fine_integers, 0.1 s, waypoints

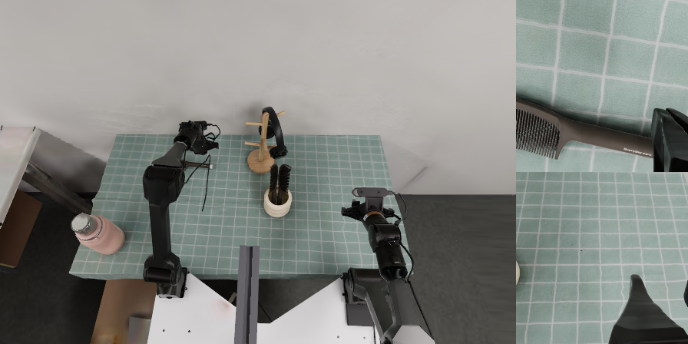R 222 -297 244, 68 -5 -73, -1 -100 5, 33. L 501 258 60, 22 -2 -98, 6 -100 3, 0. Camera -131 20 1099, 47 1 -88, 3 -100 1
22161,-29725,24358,28741,135,11245,3330,50068,25784,6040,30966,981,3390,0

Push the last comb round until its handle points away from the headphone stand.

22192,-29769,24363,28756,181,11214,3398,49782,25598,5464,30986,783,3163,0
